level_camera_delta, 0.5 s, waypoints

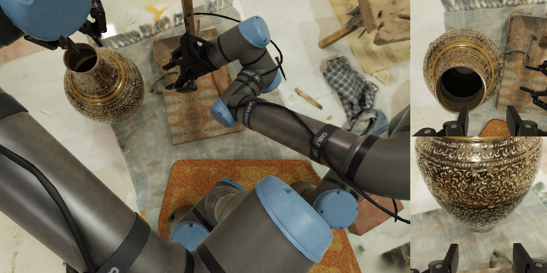R -46 735 289, -74 66 -13, -15 2 99, 61. L -194 485 255, 8 100 2, 93 -8 36, 45. Camera 932, 9 99 14, 100 -10 0

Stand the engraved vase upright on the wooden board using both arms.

R492498500502496502499 L499504502500501500499
